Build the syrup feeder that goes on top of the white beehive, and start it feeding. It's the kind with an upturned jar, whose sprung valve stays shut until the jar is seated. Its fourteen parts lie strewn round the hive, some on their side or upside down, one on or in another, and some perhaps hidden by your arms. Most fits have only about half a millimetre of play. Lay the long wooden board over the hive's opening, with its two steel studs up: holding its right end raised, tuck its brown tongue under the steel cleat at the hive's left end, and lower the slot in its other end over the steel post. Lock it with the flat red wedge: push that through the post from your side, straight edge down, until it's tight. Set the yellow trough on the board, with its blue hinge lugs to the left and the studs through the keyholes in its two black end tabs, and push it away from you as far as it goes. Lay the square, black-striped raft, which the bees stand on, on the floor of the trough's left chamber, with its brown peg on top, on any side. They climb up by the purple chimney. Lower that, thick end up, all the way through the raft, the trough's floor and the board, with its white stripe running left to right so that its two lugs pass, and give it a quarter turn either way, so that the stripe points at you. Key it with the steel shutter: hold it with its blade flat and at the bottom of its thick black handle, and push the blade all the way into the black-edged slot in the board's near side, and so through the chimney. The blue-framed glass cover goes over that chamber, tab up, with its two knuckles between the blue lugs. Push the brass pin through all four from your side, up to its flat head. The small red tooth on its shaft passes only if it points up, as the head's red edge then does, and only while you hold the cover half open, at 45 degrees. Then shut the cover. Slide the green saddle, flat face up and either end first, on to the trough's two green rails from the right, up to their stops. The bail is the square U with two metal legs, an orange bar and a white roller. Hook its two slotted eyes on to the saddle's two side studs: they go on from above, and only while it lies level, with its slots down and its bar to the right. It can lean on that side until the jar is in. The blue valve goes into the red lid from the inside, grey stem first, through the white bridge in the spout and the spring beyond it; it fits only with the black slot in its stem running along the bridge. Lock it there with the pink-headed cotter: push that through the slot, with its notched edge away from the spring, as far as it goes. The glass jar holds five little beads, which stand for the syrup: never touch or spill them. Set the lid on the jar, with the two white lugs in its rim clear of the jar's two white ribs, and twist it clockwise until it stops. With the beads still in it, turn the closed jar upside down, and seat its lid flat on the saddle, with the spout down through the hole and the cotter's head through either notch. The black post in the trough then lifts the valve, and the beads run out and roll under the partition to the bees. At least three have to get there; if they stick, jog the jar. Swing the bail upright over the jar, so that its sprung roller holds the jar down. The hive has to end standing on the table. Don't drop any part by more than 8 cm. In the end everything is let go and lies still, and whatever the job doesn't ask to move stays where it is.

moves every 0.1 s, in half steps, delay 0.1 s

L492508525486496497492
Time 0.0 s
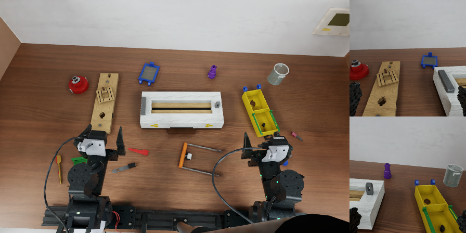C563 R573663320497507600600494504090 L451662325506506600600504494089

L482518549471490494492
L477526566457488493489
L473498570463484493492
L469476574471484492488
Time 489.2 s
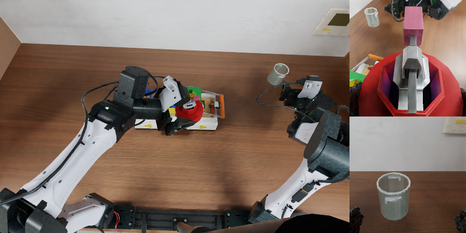C563 R623677380512517598599495489086 L516642329588543519523496403079

R476572528499506510500 L500500504506498502490
R470566522499506510500
R468552522502506506500
R462562525501504508500
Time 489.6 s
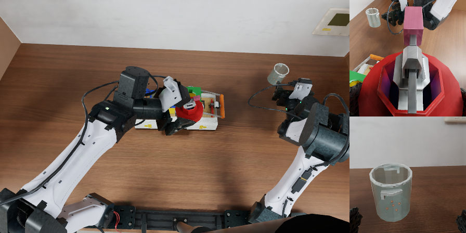C563 R622687386516513598599497484088 L516642329588543520524498403079

R459566519499504508500
R467546514499502508500
R473530518498502506500
R478520522
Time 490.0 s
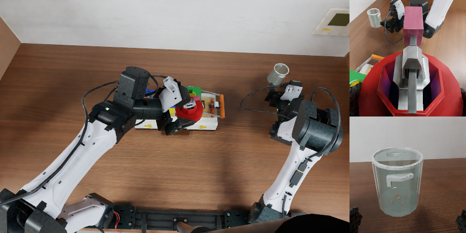C563 R620695389519513597598498481088 L516642329588543521524499403079

R478518522
R475522518498496506500
R473526516497496508500
R471528516497496508500
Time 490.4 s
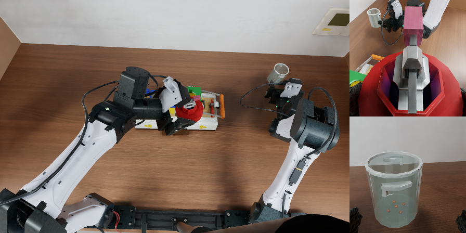C563 R621695393521511597598497479088 L516642329588543521524499403079

R469526516497496508500
R471526514494496506500
R471522508494496506500
R472520502494496506500
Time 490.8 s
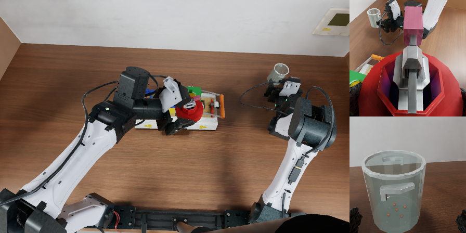C563 R621697395521511597598498479088 L516642329588543521524499403079

R470520500496496506500
R470520500496494506500
R470520500496494506500
R474516500496496504500
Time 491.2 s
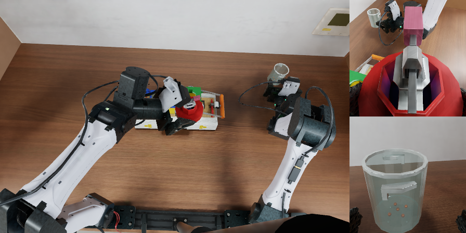C563 R620698396521511597598498479088 L516642329588543521524499403079

R482512497496496504500
R492512495
R497512492
R497510492
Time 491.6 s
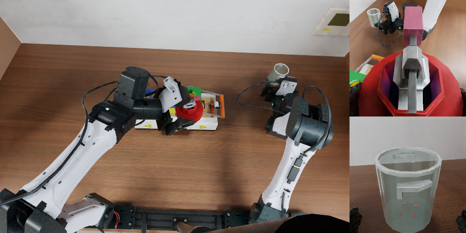C563 R617698396519512597598500481088 L516642329588543521524499403079

R498508494
R500504498
hold
hold
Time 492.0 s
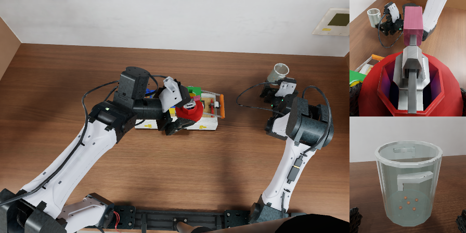C563 R617699396519513597598500481088 L516642329588543521524499403079

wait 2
R503498508
R503498516
R506496526502498498500
R506490534506496498500
R507486538506496498500
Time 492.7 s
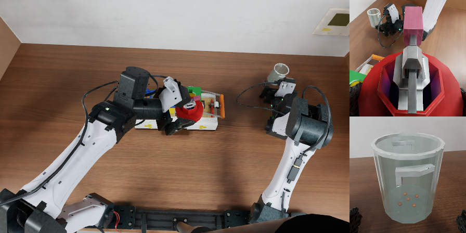C563 R618701397519516597598501481088 L516642329588543521524499403079

R507486536506498498500
R506486534506498498500
R504486532506498498500
R502488530506498498500
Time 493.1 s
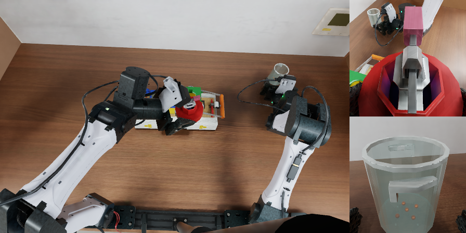C563 R619702400518515597598501481088 L516642329588543521524499403079

R502486530506498498500
R502488530
R500486530
R498486524
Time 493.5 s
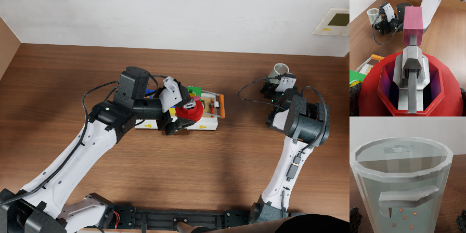C563 R620702403518515597598501481088 L516642329588543521524499403079

R497486518
R497486516
R497486514
R497484514
R497484514
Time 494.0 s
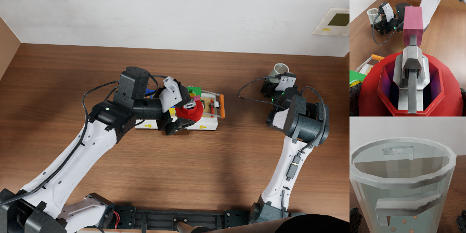C563 R620702404518515597598501481088 L516642329588543521524499403079

R497488512
R496494506
hold
hold
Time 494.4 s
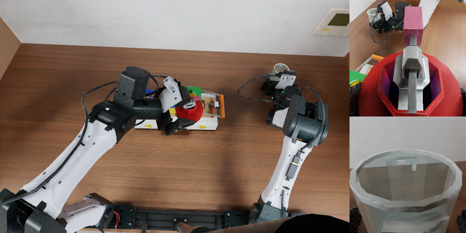C563 R619700406518513598598500482088 L516642329588543521524499403079

hold
hold
R500498500500502500460
R500498502500502500460
R500498500500502500460
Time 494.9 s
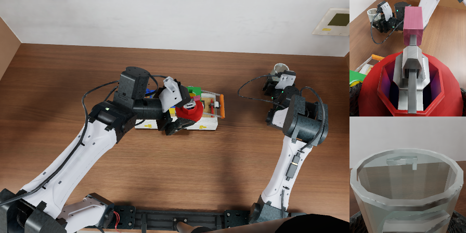C563 R619701406518513598598500482065 L516642329588543521524499403079

R502498500500500500460
R500500500500500500460
R500498500500500500460
R500476500
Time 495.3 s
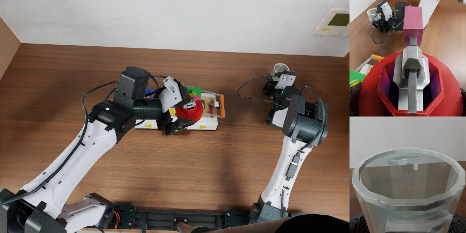C563 R619701406517513598598500482063 L516642329588543521524499403079

R500454500
R500432500
R500412498
R500414498508500495490
R500416498512500495490
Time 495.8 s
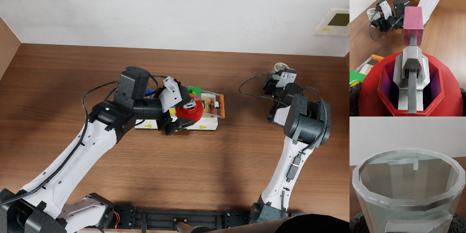C563 R619700406517519597598501482063 L516642329588543521524499403079

R500430498512500495490
R500442496510500495490
R500444496510500495490
R500444496510500495490
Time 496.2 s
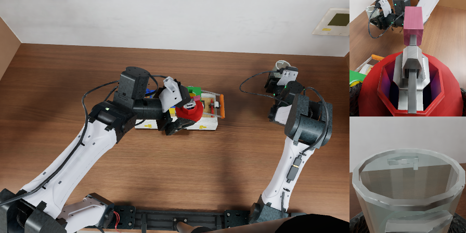C563 R619697406517517597598501482063 L516642329588543521524499403079

R502446498510500495490
R502458500508500497490
R502478500
hold
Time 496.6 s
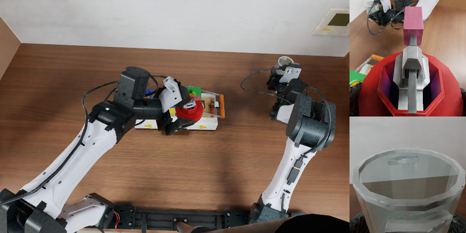C563 R619690406517513598598500482063 L516642329588543521524499403079

R502506498
R502504498
R502504500
hold
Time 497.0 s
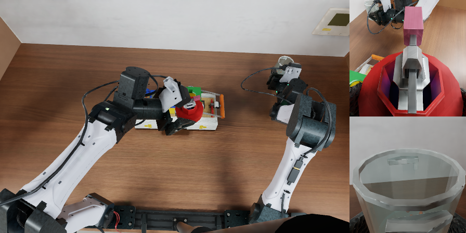C563 R619689406517513598598500482063 L516642329588543521524499403079

hold
hold
hold
hold
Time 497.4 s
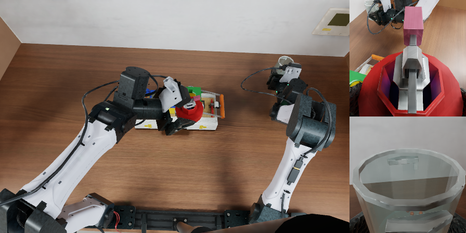C563 R619689406517513598598500482063 L516642329588543521524499403079

hold
hold
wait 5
R481490481500492498490
R459478463500484498490
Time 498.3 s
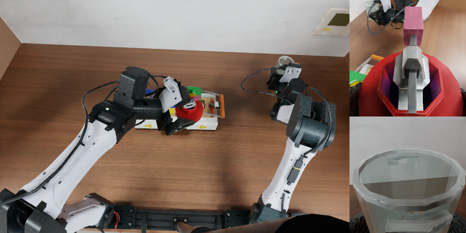C563 R619689406517513598598500482063 L516642329588543521524499403079

R440468446498478498490
R453456465502482496490
R450448468506478494490
R439454458504476494490
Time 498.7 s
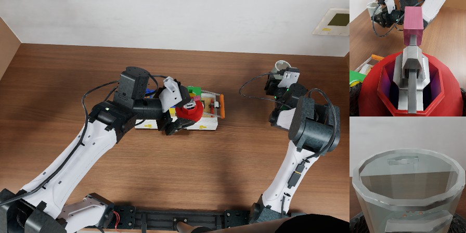C563 R613687399511515598599501489063 L516642329588543521524499403079

R426462445500470496490
R441468464502476496490
R437466464504474494490
R429470455502474494490
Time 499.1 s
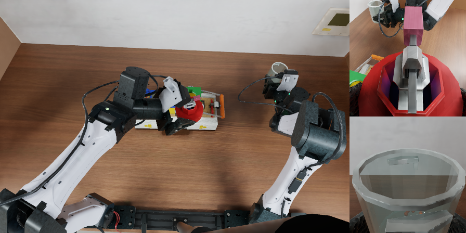C563 R606683392501514599600500499063 L516642329588543521524499403079

R418470444500470496490
R435470463502476496490
R437470460502474496490
R432476451500472496490
